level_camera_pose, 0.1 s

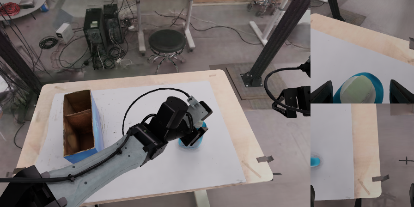R 368 390 269, -5 88 47, 100 1 9, 98. L 142 522 287, 73 51 46, 53 -1 -85, 63. Camera 709, 0 82 57, 100 0 0
R592597317495588547600501509098 L535630322573551546553499415063

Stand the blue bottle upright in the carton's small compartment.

L535631322572551547555499417063
